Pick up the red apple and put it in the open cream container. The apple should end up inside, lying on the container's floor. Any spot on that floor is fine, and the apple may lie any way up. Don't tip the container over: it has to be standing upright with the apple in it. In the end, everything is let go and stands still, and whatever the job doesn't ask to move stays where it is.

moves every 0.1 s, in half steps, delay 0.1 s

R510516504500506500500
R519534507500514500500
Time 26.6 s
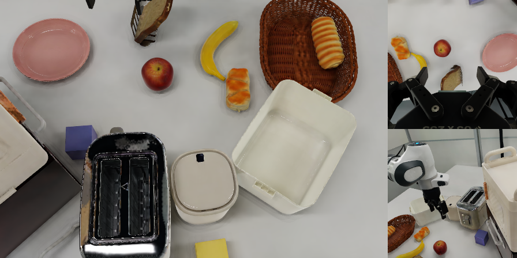C566 R467639371503600503401503517089e481581487

R537574512499538502500
R555606518498560503500
R558630528500580504500
R556638536498592506500
R543642537497596508500
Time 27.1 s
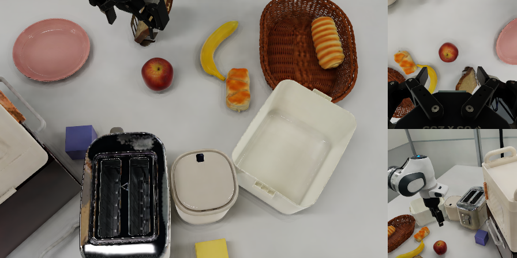C566 R475658371504600503414502551089e482580488

R531644537496598510500
R519634533496584510500
R511624528497568508500
R503594521497542505500
R499572513497524505500
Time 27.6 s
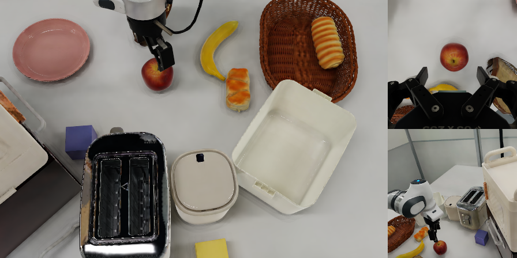C566 R480683375502600502448499586089e483580488

R497540508497512505500
R497518505498506503500
R498504503498504503500
hold
hold
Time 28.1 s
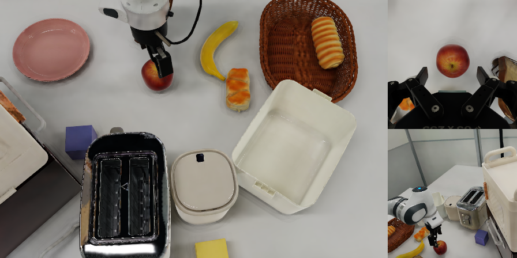C566 R480688375501600502452499587089e483581487

R499516502
R501532506
R503562507
R503584507
R502592504
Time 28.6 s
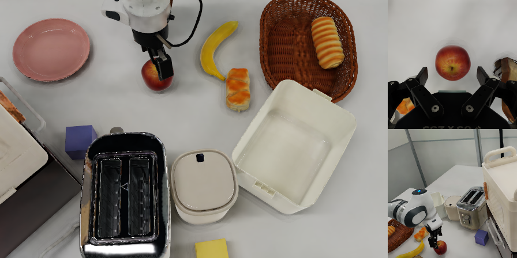C566 R481694376501600500452500588089e483581486

R501588503
R500570500
R499554497
R499530497
R498514499
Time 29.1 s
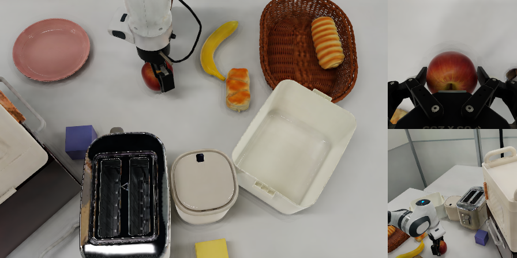C566 R481708376501600501452499588089e483583480

R498504499
hold
R498500499499500502460
R498500499499500502460
R499502502499500502460
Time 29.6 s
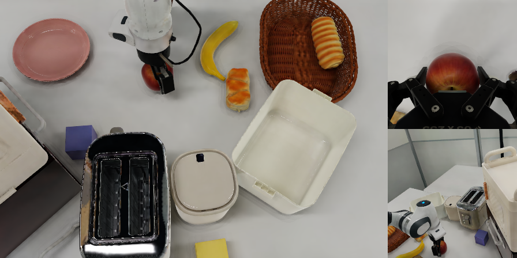C566 R481708376500600500452500588077e483583480

R499504502500502500460
R499504502500502500460
R499504502500500500460
R499504502
R499504502
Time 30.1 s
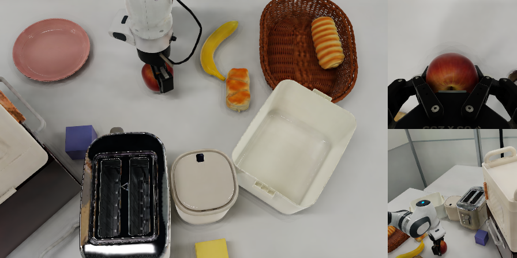C566 R481708376500600500453500588077e483583481

R501504503
R501504503
R501504503
R501504503
R501504503
R501504503
R501504503
R501504503
R501504503
R501504503
R501488503
R501470503
R502430501
R504390500500496500490
R511338498499476502490
R520300494496458502490
R539290484493438503490
R553296477492424505490
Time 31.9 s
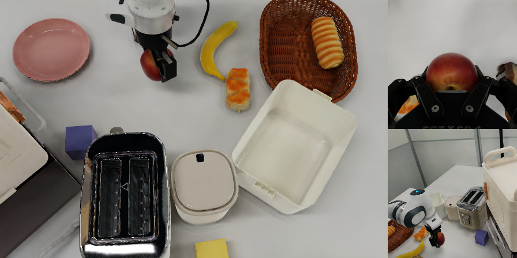C566 R483684373499600496440503580077e484580488

R572338465493420507490
R587378453496420507490
R608430436495414508490
R622464421495410508490
R637490405495404508490
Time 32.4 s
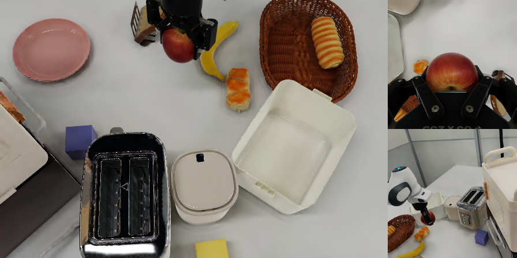C566 R501662365498599486409504541077e487580491

R645502389492400509490
R654508375488398507490
R657512370488400507490
R655512369488410507490
R652512370490418505490
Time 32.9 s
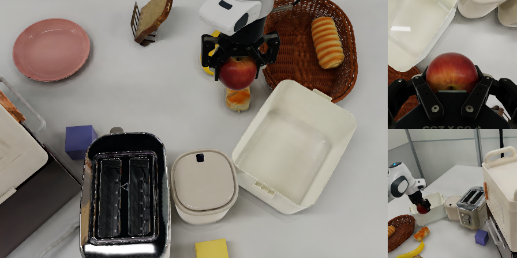C566 R530665348503598480402499482077e493586476

R635508382492438505490
R617506392493454503490
R586502415497470501490
R561498435502482501490
R531490458503488502490
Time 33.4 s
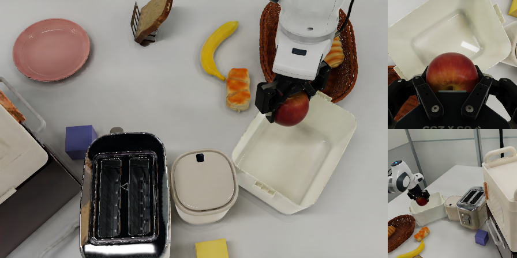C566 R552669332508597476410496457077e499598460

R512486474503492502490
R502484485503492502490
R497484493503494502490
R497484498503494502490
R497486501503494502490
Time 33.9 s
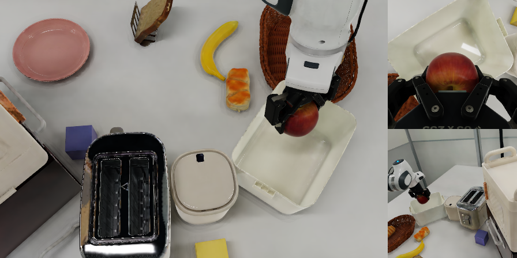C566 R554669328508597476411496456077e501602455

R498488499503494502490
R501492498
hold
hold
hold
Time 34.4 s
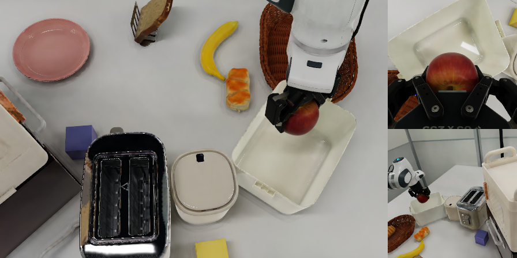C566 R554667328507597477412496453077e501603454

hold
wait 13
R501518498
R502536494
R504574486
R509606475
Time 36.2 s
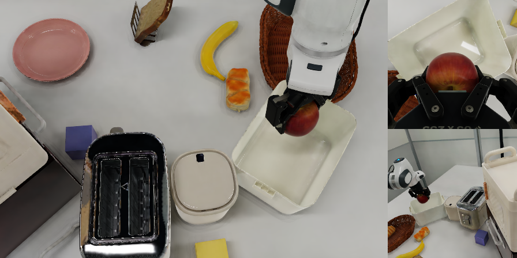C566 R554670329507597479412496453077e502605453

R512630463
R512640455
R510638454
R510628454493502500490
R510602459493502500490
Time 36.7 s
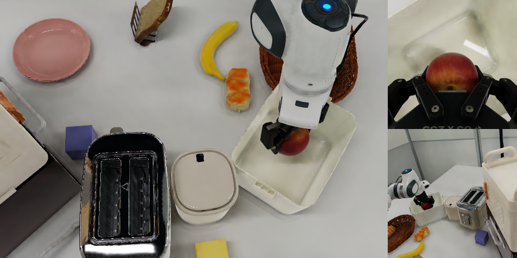C566 R556694325509598481412498453077e503612448

R508580462492502502490
R507558464492502502490
R505544466492502502490
R506528468492502502490
R504516472493502503490
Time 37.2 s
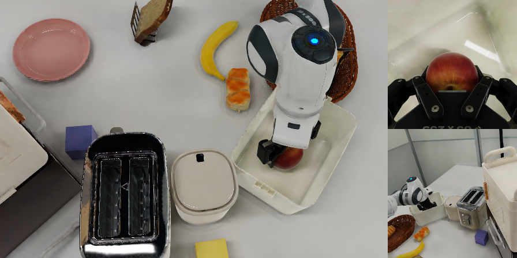C566 R557705323509598481412499453077e504618444

R503510473493502503490
R501508477493502503490
R500508478493502503490
R499510480493502503490
R500508481493502503490
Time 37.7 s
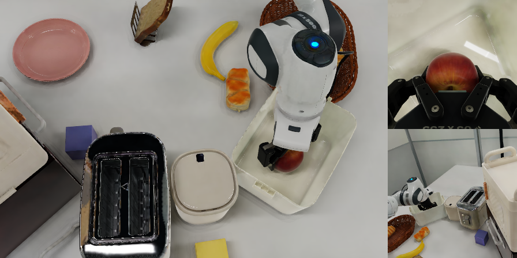C566 R557705321509598480412498452077e505620443

R501508487
R501504491
R499504497
hold
hold
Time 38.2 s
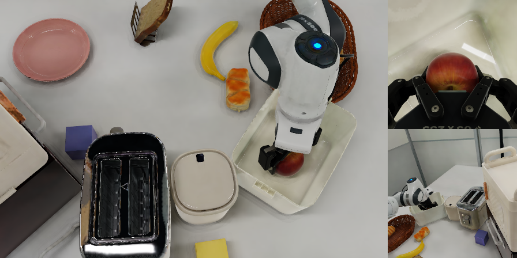C566 R557706319508597477412496453077e505621443

hold
R499504502
R499504502
R499504502
R499504502
R499504502
R499504502
R499504502
R499504502
R499504502502500501514
R499502502502500501513
R499502502502500501513
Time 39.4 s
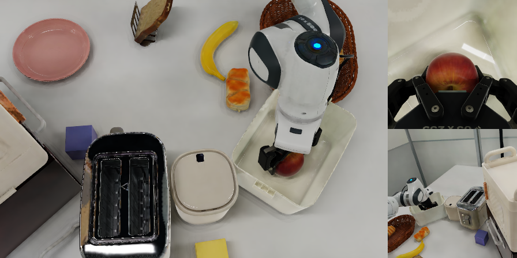C566 R557706319508597477412496453080e505621443

R499502502500500500509
R502490501
R503480499
R501462503
R499450509
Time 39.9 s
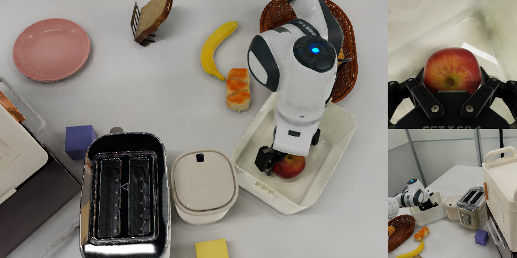C566 R557708319508597477412496453089e505621443

R496428517
R493416526
R487392542
R484374554507500500500
R483362563509500501500
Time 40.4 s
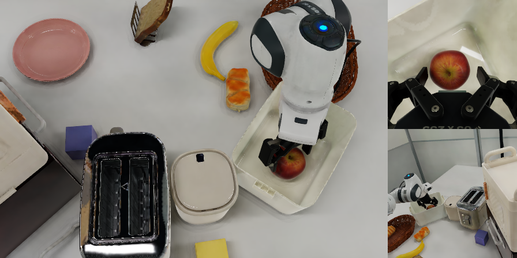C566 R556692318507596473411494454089e505615446

R483358567510498499500
R486374567511498498500
R488390563509498496500
R492422554509498496500
R496446547509498496500
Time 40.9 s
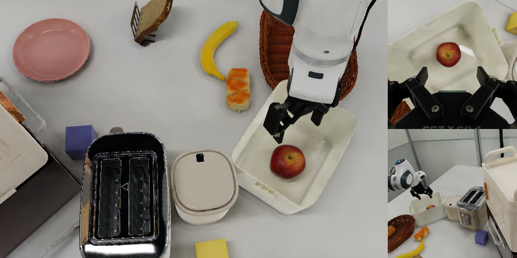C566 R553666324506596473411493455089e503606452

R499474539510496495500
R501492532510496495500
R503502528510496495500
R504504527509496496500
R504504527508496495500
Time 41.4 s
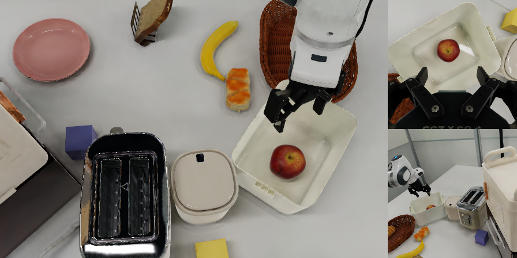C566 R553663326505596474411493455089e502603454

R505502525508496495500
R502502523508496495500
R499498516504496498500
R496496510
R498498506
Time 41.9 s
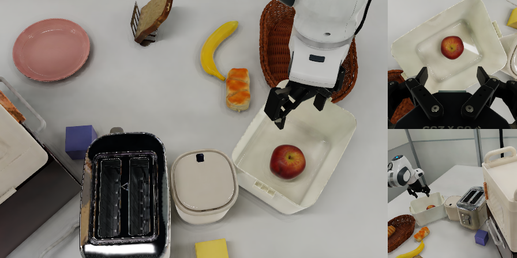C566 R553663329508597477411496454089e502603455

hold
hold
hold
R500500496
R500500496
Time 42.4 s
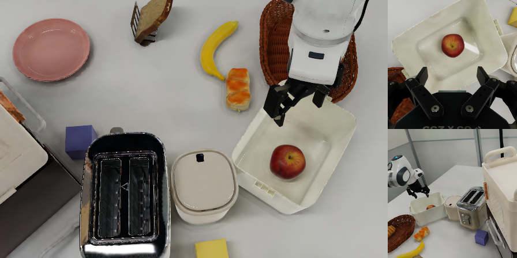C566 R553663330508597478412496453089e501602456

R502500494
R502500494
R502500494
R502500494
R502500494
R502500494
R500500496
R500500496
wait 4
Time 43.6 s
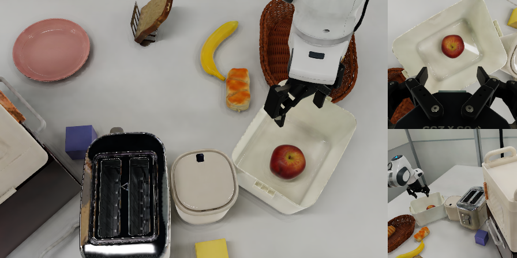C566 R554663330508597477412496453089e501602456

hold
hold
hold
hold
hold
